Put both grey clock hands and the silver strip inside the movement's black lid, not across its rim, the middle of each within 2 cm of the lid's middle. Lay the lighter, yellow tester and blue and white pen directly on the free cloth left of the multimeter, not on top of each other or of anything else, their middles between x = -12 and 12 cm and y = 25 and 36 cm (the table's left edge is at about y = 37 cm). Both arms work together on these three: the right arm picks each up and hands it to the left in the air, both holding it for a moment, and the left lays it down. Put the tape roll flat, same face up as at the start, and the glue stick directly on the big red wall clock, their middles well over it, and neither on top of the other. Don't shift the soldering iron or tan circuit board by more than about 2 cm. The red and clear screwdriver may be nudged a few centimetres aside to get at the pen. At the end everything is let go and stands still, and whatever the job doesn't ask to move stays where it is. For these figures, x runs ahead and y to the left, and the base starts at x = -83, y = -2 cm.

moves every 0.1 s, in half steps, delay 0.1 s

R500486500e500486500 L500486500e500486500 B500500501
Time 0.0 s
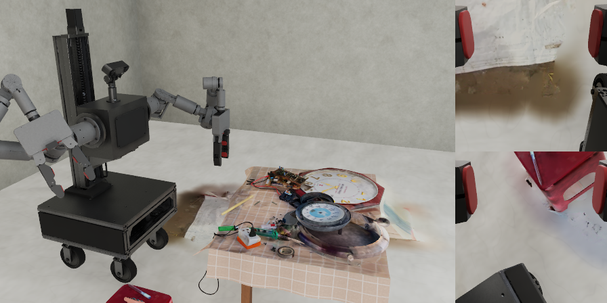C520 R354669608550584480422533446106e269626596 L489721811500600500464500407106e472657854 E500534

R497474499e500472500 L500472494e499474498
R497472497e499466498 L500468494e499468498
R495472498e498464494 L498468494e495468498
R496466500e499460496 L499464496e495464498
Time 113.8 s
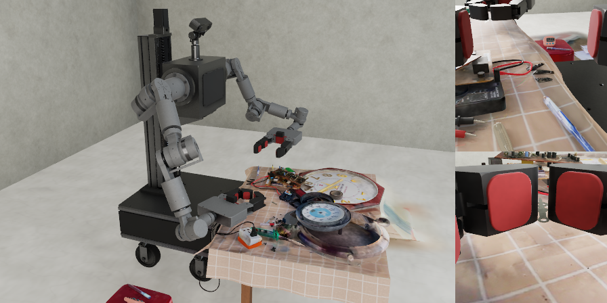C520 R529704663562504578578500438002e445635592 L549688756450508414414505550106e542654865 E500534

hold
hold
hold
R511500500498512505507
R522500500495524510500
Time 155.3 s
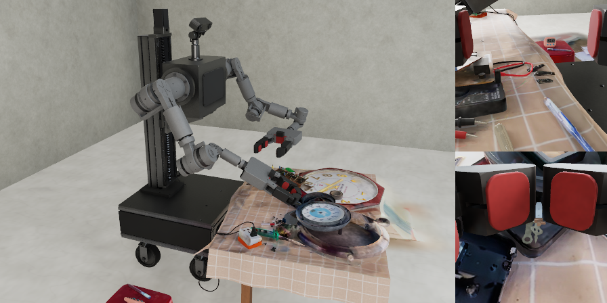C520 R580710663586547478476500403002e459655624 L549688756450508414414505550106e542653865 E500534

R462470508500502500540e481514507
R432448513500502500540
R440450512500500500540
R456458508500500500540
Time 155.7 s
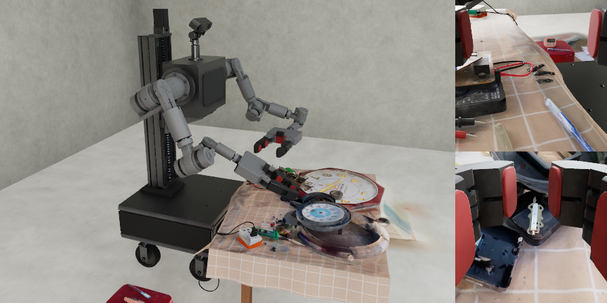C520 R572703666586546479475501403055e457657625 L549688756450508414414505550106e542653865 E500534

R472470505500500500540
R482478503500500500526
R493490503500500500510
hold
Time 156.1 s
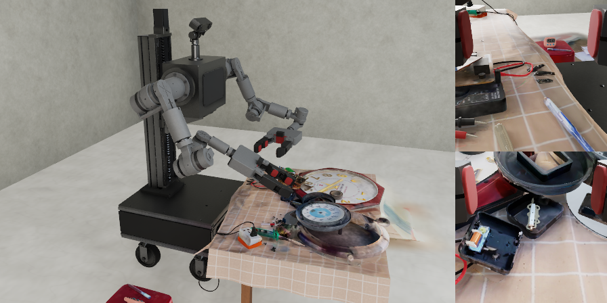C520 R567697666586546478475501403106e456657625 L549688756450508414414505550106e542653865 E500534

hold
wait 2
R475500501499498492500
R451502502497496482500
R425506501495492470500
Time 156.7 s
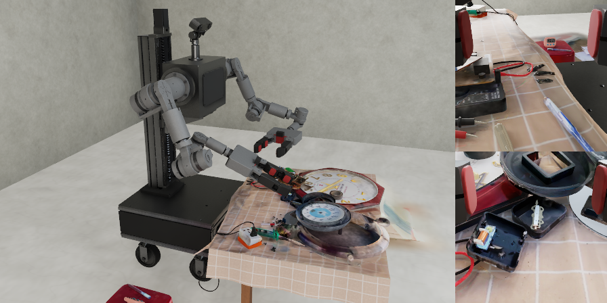C520 R563696668588542479477501403106e453658624 L549688756450508414414505550106e542653865 E500534

R406506500492490462500
R403500505491488461500
R403504505492488462500
R424502504496492472500
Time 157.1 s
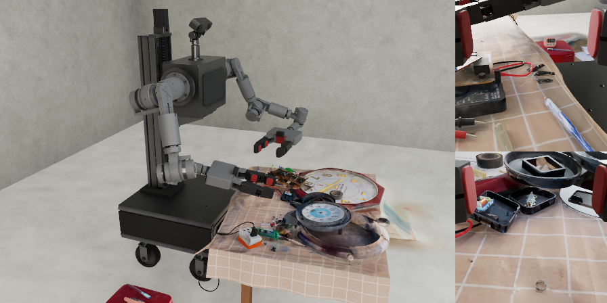C520 R544698668597517484484502401106e438661620 L549688756450508414414505550106e542653865 E500534

R443502503496494478500
R473500502498498488500
R492500501
hold
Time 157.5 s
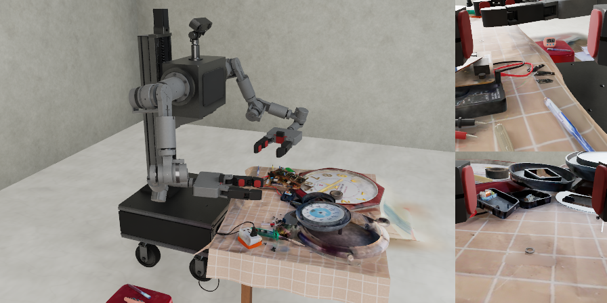C520 R534700667599504487487501401106e430664622 L549688755450508414414505550106e542653865 E500534

hold
hold
R507524502
R514550503
R516554502
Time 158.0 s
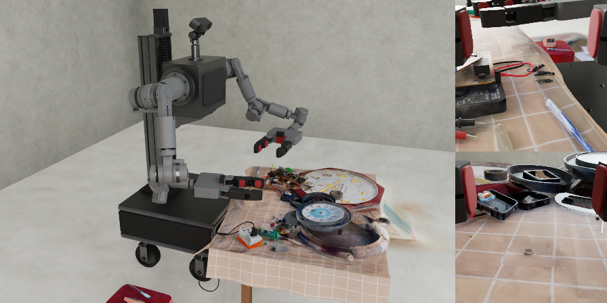C520 R534700667599503487487501401106e431664623 L549688755450508414414505550106e542653865 E500534

R512548504
R505536502
R501526502
R501514502
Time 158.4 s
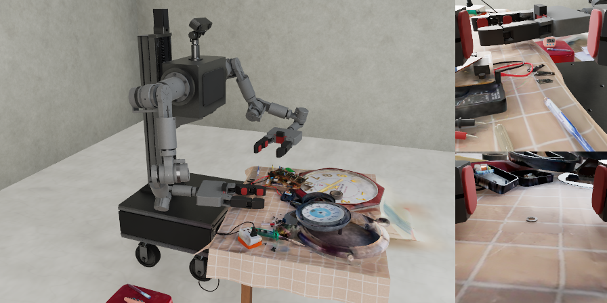C520 R537711667599503487487501401106e431666629 L549688755450508414414505550106e542653865 E500534

R501506502
R500504500
R500506500
R500504500500500500460
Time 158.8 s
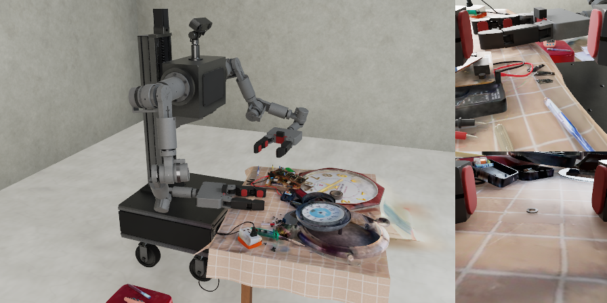C520 R537713668599503486486501401106e430667630 L549688755450508414414505550106e542653865 E500534

R500502500500500500460
R500502500500500500460
R500502500500500500460
R500502500500500500476
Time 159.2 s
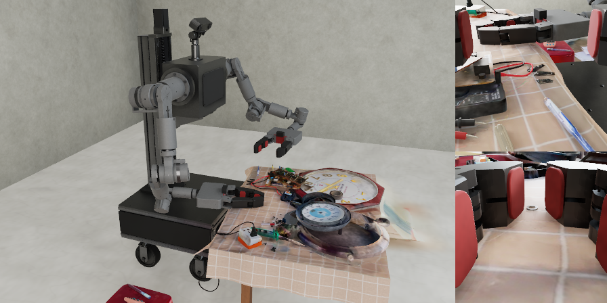C520 R537713668599503486486500401027e430667631 L549688755450508414414505550106e542653865 E500534

R500500500500500500480
hold
hold
R500486500
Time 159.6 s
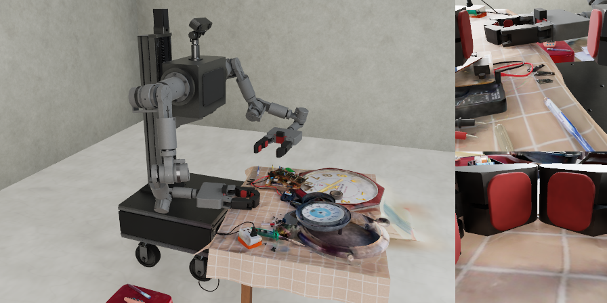C520 R537713668599503487487500401001e430667631 L549688755450508414414505550106e542653865 E500534

R500470500
R499456498
R499446498
R501466497
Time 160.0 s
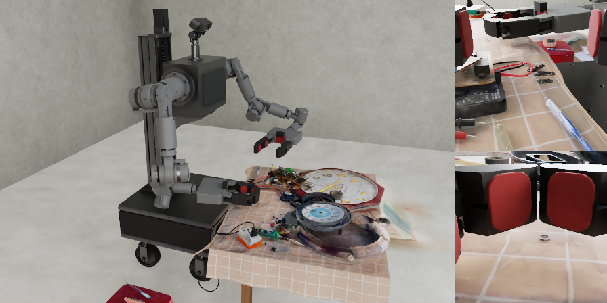C520 R537707669599504487487502401001e431666628 L549688755450508414414505550106e542653865 E500534

R500490500
hold
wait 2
R489514498499500503540
R477528496499498503540
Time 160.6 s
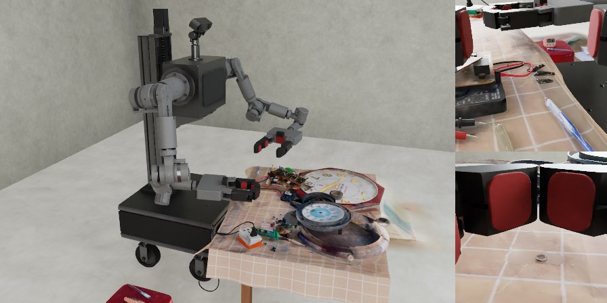C520 R537703668599503486486502401001e432665626 L549688755450508414414505550106e542653865 E500534

R484534498498498501540
R496532500500500500540
R499526498500500500540
R499522503500500500533
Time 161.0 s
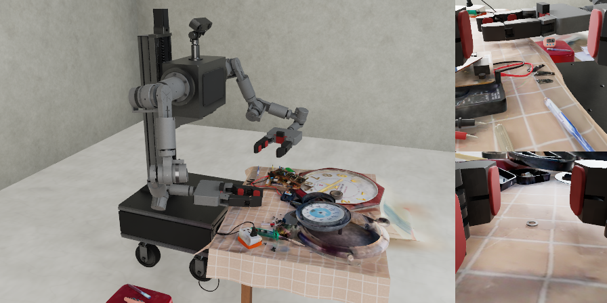C520 R534711667599504487487499401078e429666627 L549688755450508414414505550106e542653865 E500534

R499512503500500500536
R501506502500500500509
R500504500
R500504500
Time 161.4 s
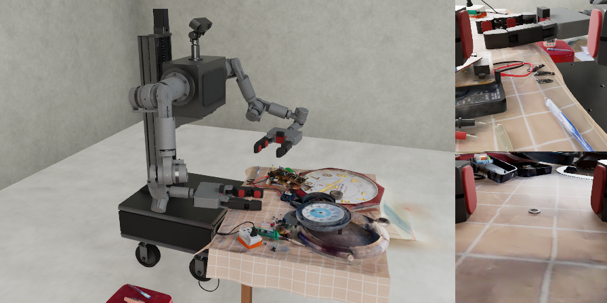C520 R534713667599504487487499401106e429666629 L549688755450508414414505550106e542653865 E500534

R500504500500500500460
R500502500500500500460
R500502500500500500460
R500502500500500500460
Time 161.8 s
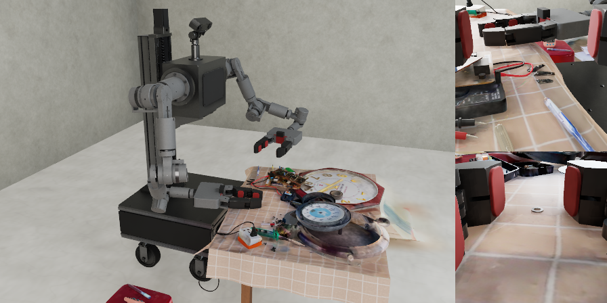C520 R534713668599504487487500401040e429666630 L549688755450508414414505550106e542653865 E500534

R500500500500500500496
hold
hold
R500502500
